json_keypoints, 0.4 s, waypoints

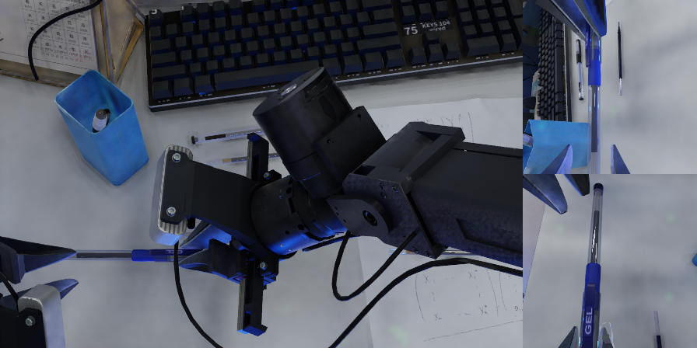R 290 97 99, 2 77 -64, 100 -3 1, 14. L 270 207 112, 56 -66 -50, -64 3 -77, 24. Camera -5 0 715, 52 5 -85, 1 -100 -6
{"right": {"points": [286.7, 5.5, 175.9, 272.6, 97.7, 98.6, 306.6, 96.8, 98.8]}, "left": {"points": [202.0, 285.9, 171.6, 255.8, 207.5, 95.2, 283.7, 206.0, 128.9]}}

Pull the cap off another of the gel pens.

{"right": {"points": [286.4, 5.3, 175.4, 279.3, 97.3, 98.1, 299.3, 96.8, 98.2]}, "left": {"points": [219.4, 266.7, 157.0, 275.5, 188.0, 83.2, 300.1, 187.2, 112.9]}}
